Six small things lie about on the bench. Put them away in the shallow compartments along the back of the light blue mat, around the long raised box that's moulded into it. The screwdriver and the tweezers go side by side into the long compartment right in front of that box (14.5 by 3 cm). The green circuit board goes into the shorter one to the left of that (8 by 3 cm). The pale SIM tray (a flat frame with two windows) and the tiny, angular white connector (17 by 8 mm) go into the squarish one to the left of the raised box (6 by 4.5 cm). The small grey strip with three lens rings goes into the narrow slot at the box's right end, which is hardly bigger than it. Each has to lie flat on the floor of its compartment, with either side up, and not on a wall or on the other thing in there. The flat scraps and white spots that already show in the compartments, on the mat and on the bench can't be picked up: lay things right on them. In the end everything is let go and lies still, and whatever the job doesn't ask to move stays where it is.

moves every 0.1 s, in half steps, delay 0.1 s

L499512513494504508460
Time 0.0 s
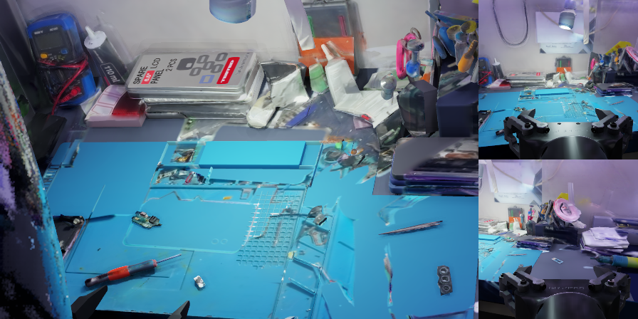C541 R541683378509526596600499491102e527659216 L434677405539525589592499460102e369656256

L500522523488506516460
L498518532483510521460
L498520530480514524460e447516594
L497514534480516526469e437506609
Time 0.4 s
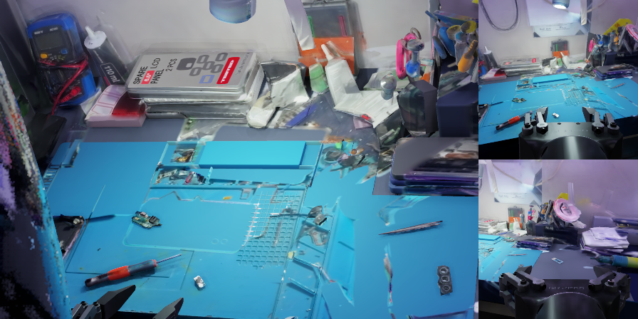C541 R541683378509526596600499491102e527659216 L434683409540541582589505454054e363658267

L498518532480518526481
L500520529479520522494
L498526530480520524500e352356704
L492532531479522529500e398348693
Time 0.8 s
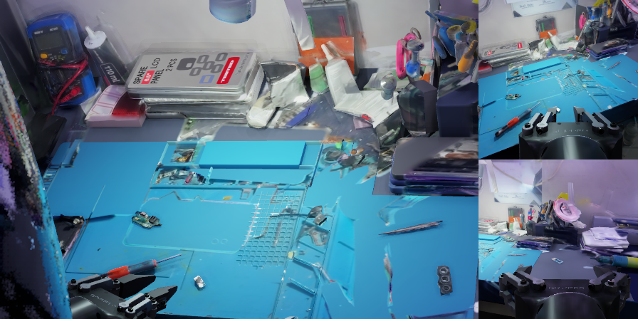C541 R541683378509526596600499491102e527659216 L435686415542559569581510442030e344649296

L490530532478522525500
L488528532479522522500
L488528530479524521500e499384623
L486528531479524521500e512390611
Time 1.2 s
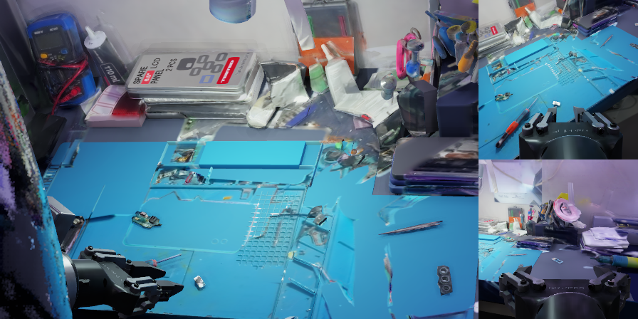C541 R541683378509526596600499491102e527659216 L436692421542576550567512427030e332623329

L486528531478524519500e525400603
L482520526483516515500e522424573
L477516529485514513500e524434564
L485514527486514510500
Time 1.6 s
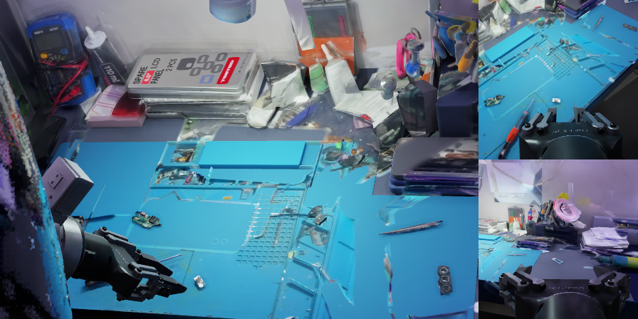C541 R541683378509526596600499491102e527659216 L436696424541585534555507416030e335607346

L489514522490512509500
L490512517491510507500
L494512514491510505500
L494512516491510505500
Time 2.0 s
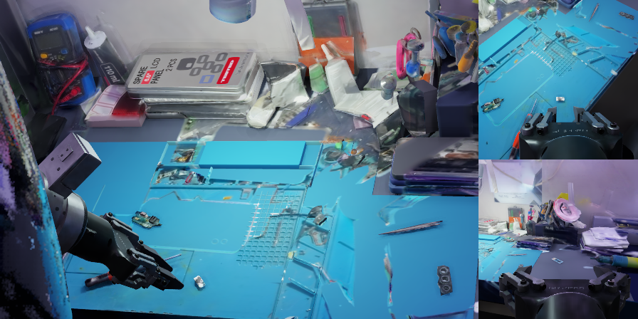C541 R541683378509526596600499491102e527659216 L435698427539589523546502411030e340600354

L494510516491510505500
L493508512495506504500e520476526
L494504510e510478514
L494502502
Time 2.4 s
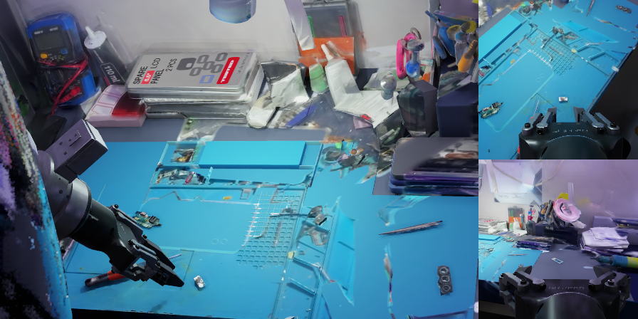C541 R541683378509526596600499491102e527659216 L435700430538591516540499408030e344598359

hold
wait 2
L507506504
L517510508500498500500
L521516509498496501500
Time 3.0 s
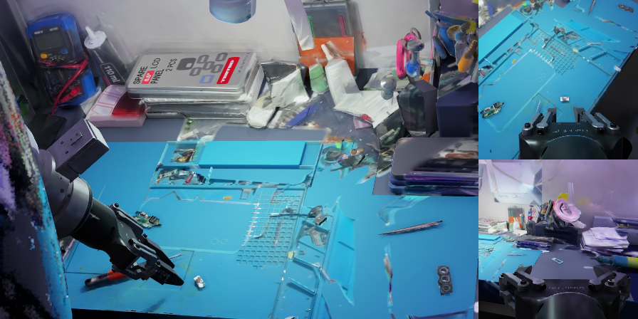C541 R541683378509526596600499491102e527659216 L436701431538591516541499409030e345597361

L519518509e523490523
L510510507e518480518
L504510505501498502500
L504514505500496500500
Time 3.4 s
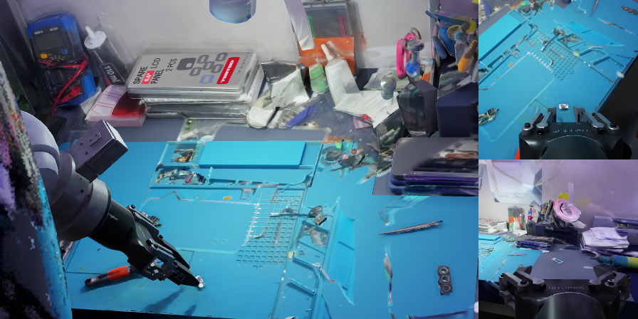C541 R541683378509526596600499491102e527659216 L439703432537591517543499410030e349596365

L509516502
L504512501e514480513
L502510501500498500500e514474515
L497512503
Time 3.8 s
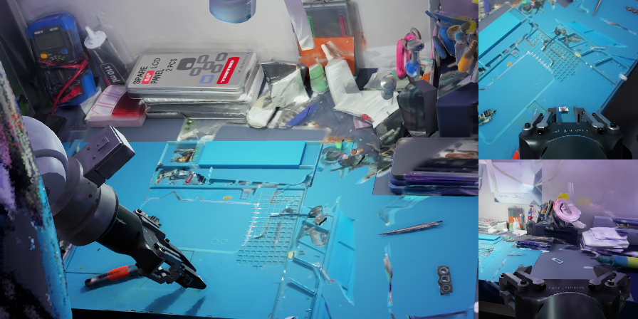C541 R541683378509526596600499491102e527659216 L440706432538591517544498410030e351595366

L498512501
L500508500
L499508498e511482509
L499506498500500500494e511480509
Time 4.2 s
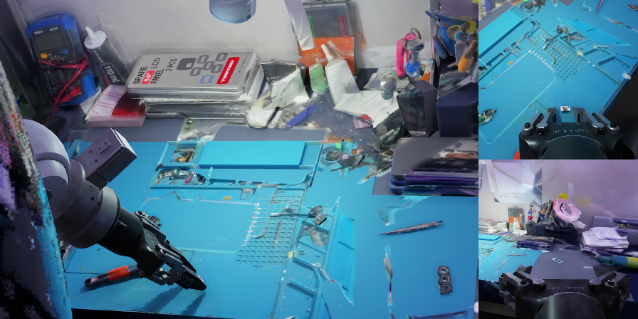C541 R541683378509526596600499491102e527659216 L440707433538591517544498410030e352593367

L498502501501500502494
L498502499501500502488
L499502498500500500488
L501502498500500500488
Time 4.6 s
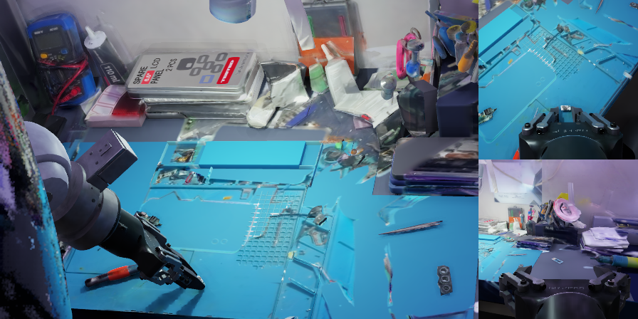C541 R541683378509526596600499491102e527659216 L440708433537591517544499410020e353591368

L500502500500500500491
L499502498500500500492
L499500498500500500495
L499500498500500500495
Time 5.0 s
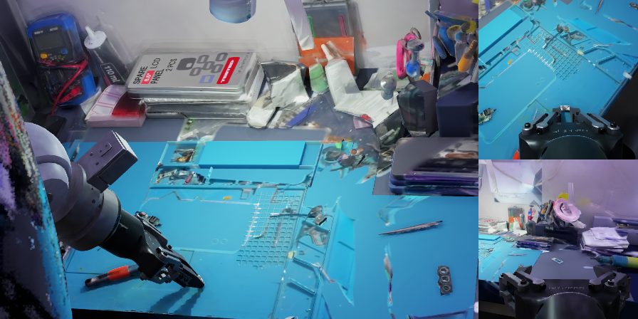C541 R541683378509526596600499491102e527659216 L440708433537591518544499410015e353591368

L499502498500500500504
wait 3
L500490500
L500478500498498501500
L499466517498490501500
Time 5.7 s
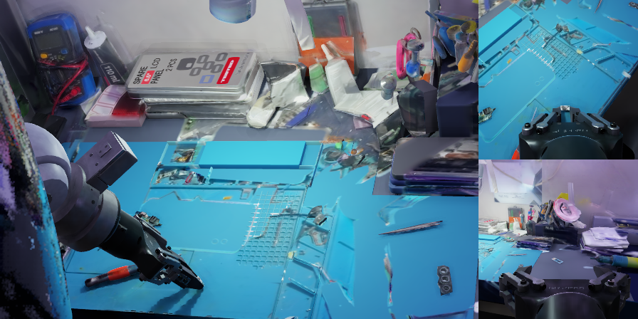C541 R541683378509526596600499491102e527659216 L440707432537591517545499411015e353590368

L500460535500482500500e512468507
L497464557502480501500e523466516
L492476567501482504500
L488488568501480502500
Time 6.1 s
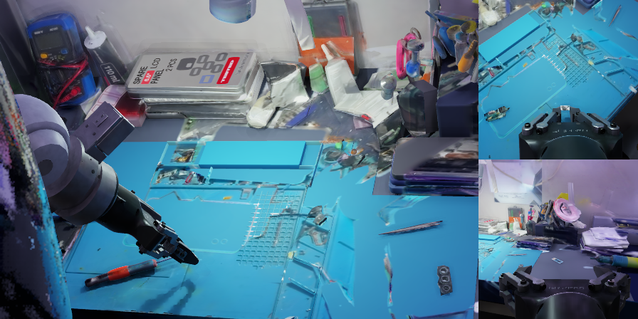C541 R541683378509526596600499491102e527659216 L439701438534592520555498417015e356586370

L490488574502480501500
L490492569501480502500e541482526
L491490571501480502500e547478526
L486490575503480503500
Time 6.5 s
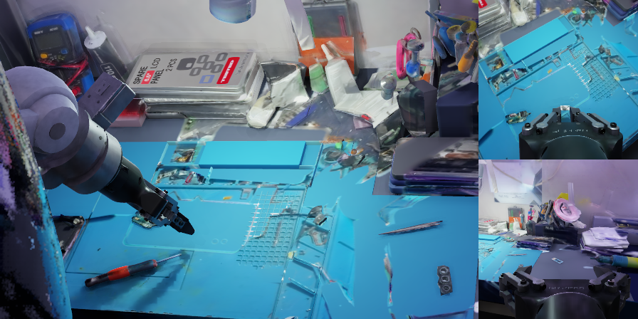C541 R541683378509526596600499491102e527659216 L437700451530593523566497425015e362585374

L486492575502480501500
L488496570502480499500
L489494572502478499500e550492523
L489496572502480501500e556488524
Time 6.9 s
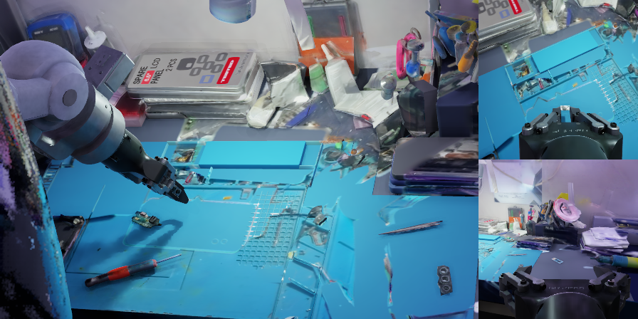C541 R541683378509526596600499491102e527659216 L435700464526593527577498436015e370585378

L486494575503482503500
L485496573504478501500
L487500570504478499500
L493500558502480499500e548506516
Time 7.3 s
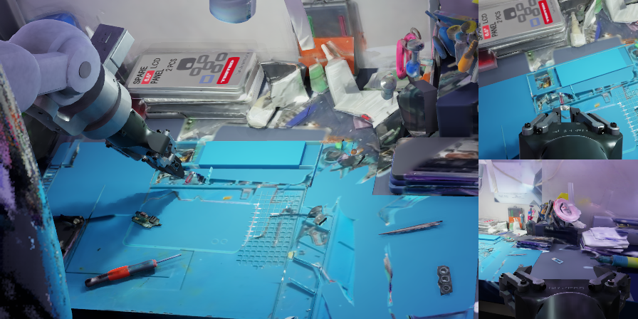C541 R541683378509526596600499491102e527659216 L432700477520593531585499448015e379585383

L493498550504480499500e546500514
L490500544504480501500
L489502543504480499500
L498502523502488499500
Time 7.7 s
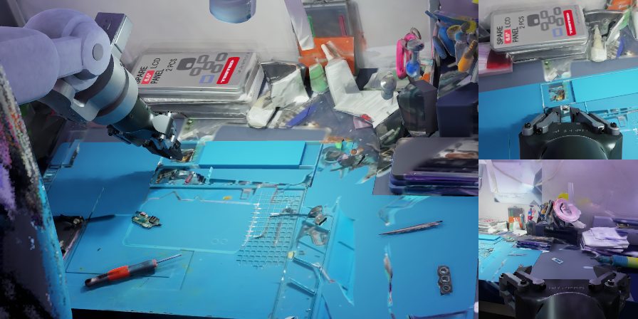C541 R541683378509526596600499491102e527659216 L431701485516592535592499461015e387587385

L499504519502490499500
L502510520503488497500e529504506
L503512518504488499500e531504506
L496504514502494501500
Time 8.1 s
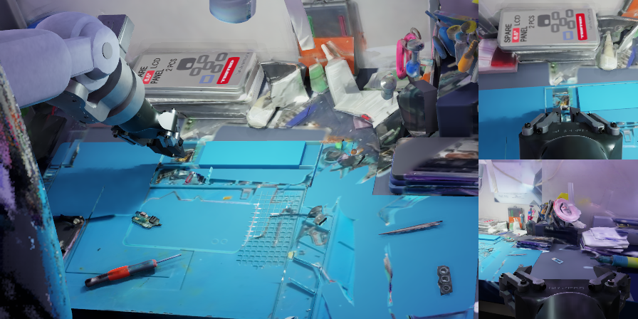C541 R541683378509526596600499491102e527659216 L430704488514592538595498469015e391590386

L501502510
L501510504500496500500
L505512503
L507506504501498498500e518496503
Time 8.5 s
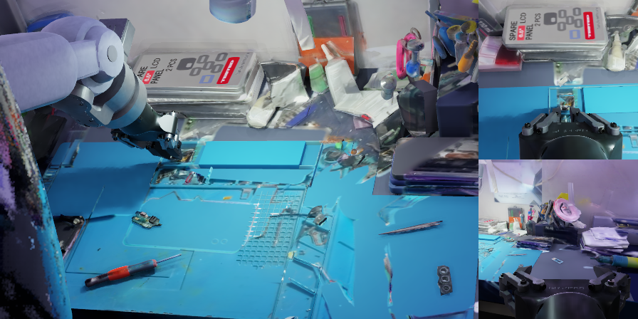C541 R541683378509526596600499491102e527659216 L430706489512592538596500472015e393591387

L504506505e517494501
L499504504
L504500505
L503500503
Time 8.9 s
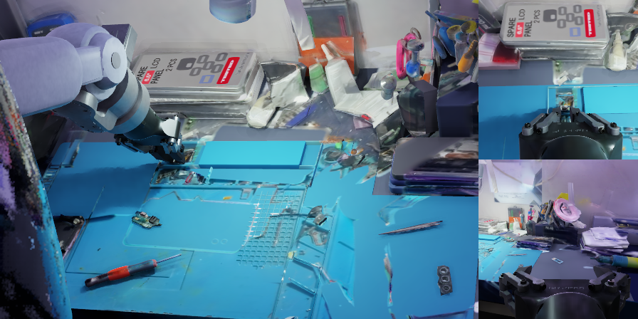C541 R541683378509526596600499491102e527659216 L430707490512591539596499473015e395591387

hold
L503498503
L503498503
L502498501
hold
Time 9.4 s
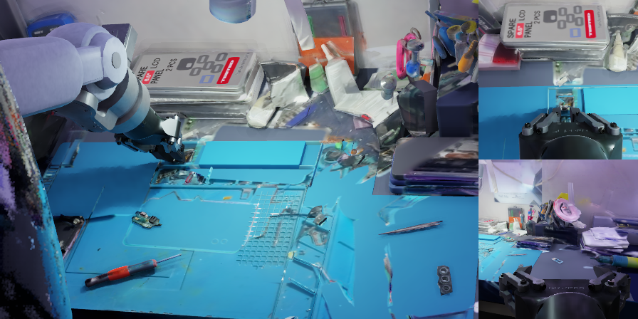C541 R541683378509526596600499491102e527659216 L430707490512591539596499473015e396591387

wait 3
L502498501500500500514
L502498499500500500508
L501488496500500500505
L498480494
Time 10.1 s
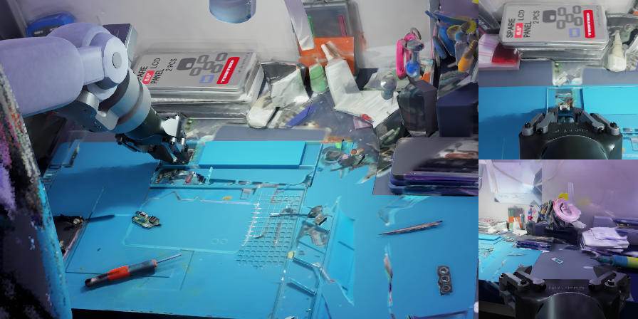C541 R541683378509526596600499491102e527659216 L430707490512591539596499472024e395591387

L495472491495486495507
L495472483487474491507e495480497
L496476478485470492506e491486498
L487480477484468494500
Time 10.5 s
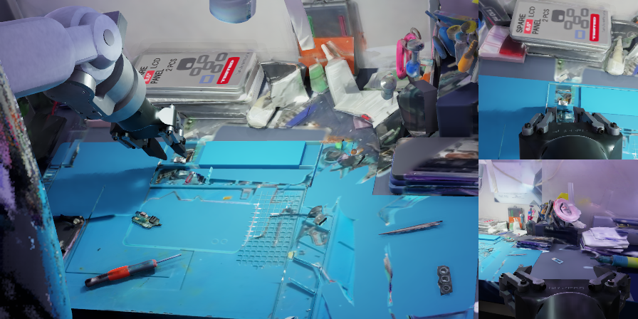C541 R541683378509526596600499491102e527659216 L429702487511593535599493485030e393587386

L491488469483468492500
L489488474485468492500
L488492472486468494500e456534492
L487496470484468494500e445564489
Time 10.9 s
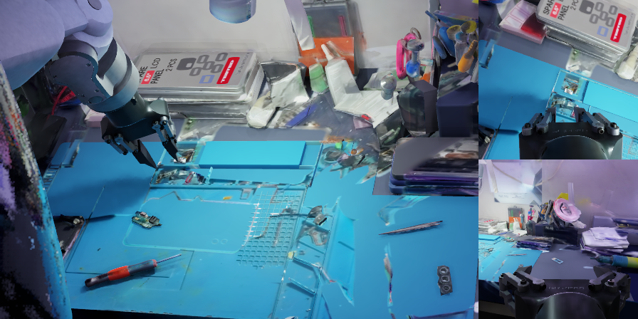C541 R541683378509526596600499491102e527659216 L426700481508596526599489511031e390588386

L497502466483466492500
L497500468485464492500
L495500468486464494500
L493502467486466496500
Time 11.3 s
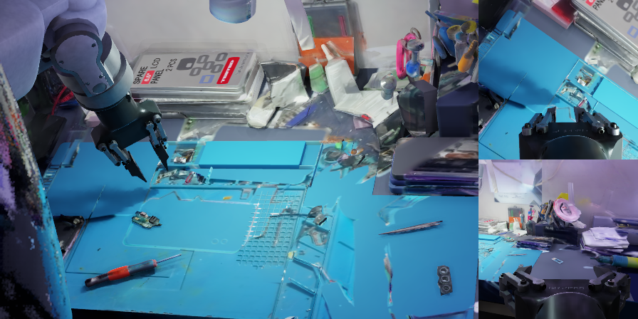C541 R541683378509526596600499491102e527659216 L423700474505598517592488537031e381600383

L497502468486466496500
L493502469485468498500
L497502480491480498500
L498502486493484498500
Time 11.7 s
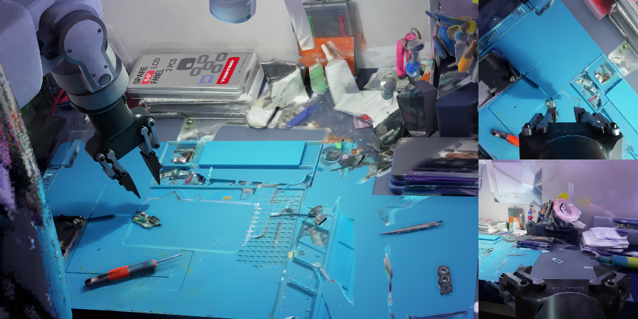C541 R541683378509526596600499491102e527659216 L422700467504600509581492558031e380609381

L493502481492482500500e502532493
L493504483492482500500e504534493
L500504485494484500500
L496504487496486501500
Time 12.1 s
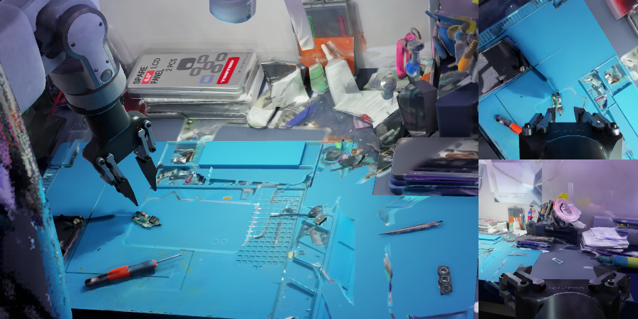C541 R541683378509526596600499491102e527659216 L420700464503600504573495568031e380614381

L496504485494488502500
L495504483494486500500e505528495
L497502490496490499500e506532492
L505504495
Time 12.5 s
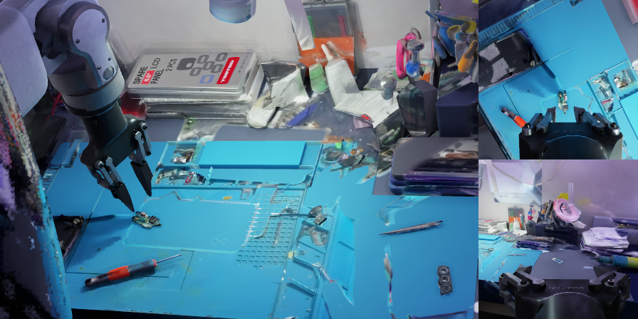C541 R541683378509526596600499491102e527659216 L419700461502600501566498575031e381617380

L504502499
hold
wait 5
L495506504500498500500
L490512507
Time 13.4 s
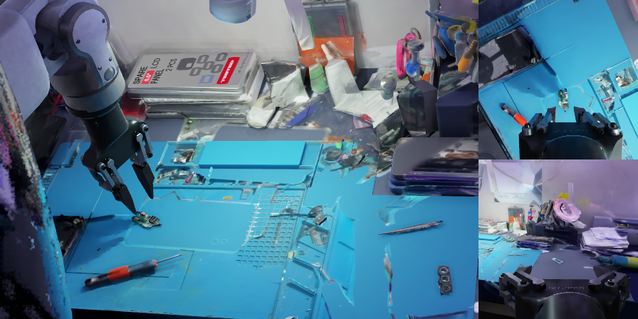C541 R541683378509526596600499491102e527659216 L419700461502600500565498576031e382619380

L490518507500496500500
L490520507500494500500
L493520504e511522495
L495516504500496500500e511524495
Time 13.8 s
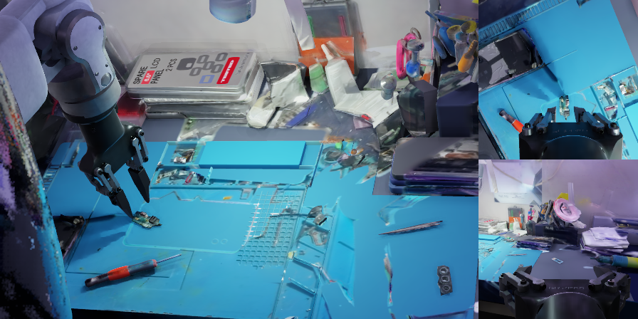C541 R541683378509526596600499491102e527659216 L417704463502600501563498577031e382620380

L504514501499496498500
L502512501
L502514499
L502512499
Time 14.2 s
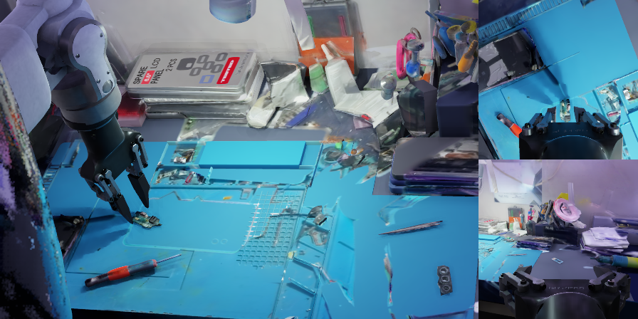C541 R541683378509526596600499491102e527659216 L416707463502600501562498579031e384622379

L502508499
L502506501
L502504499500500500494
L502502499500500500494
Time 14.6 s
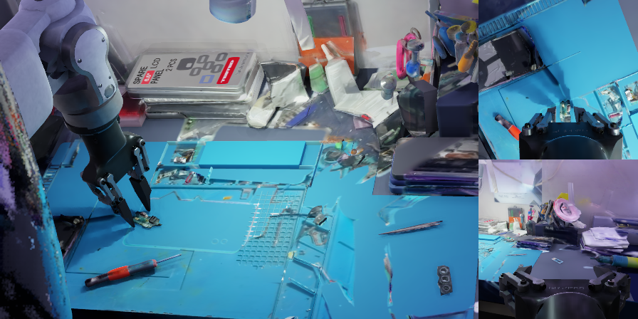C541 R541683378509526596600499491102e527659216 L416708463502600500562498579030e384623379

L502502499500500500488
L502500499500500500488
L502500499500500500488
L502500499500500500490
